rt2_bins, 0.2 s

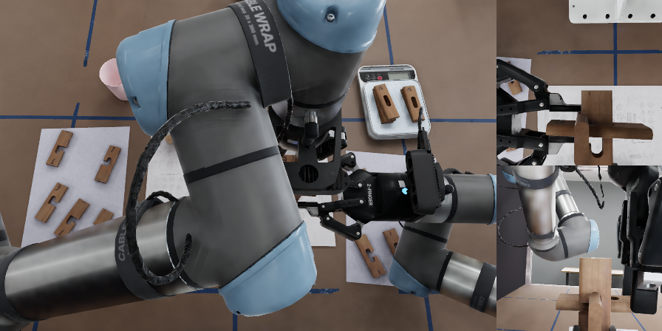R 334 -107 263, 2 100 0, 100 -2 3, 28. L 375 -86 300, -3 0 -100, 1 100 0, 28. Camera 182 -25 809, 34 -1 -94, 0 -100 1

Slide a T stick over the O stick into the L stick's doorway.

0 128 128 128 128 128 128 255 128 128 128 128 128 128 254
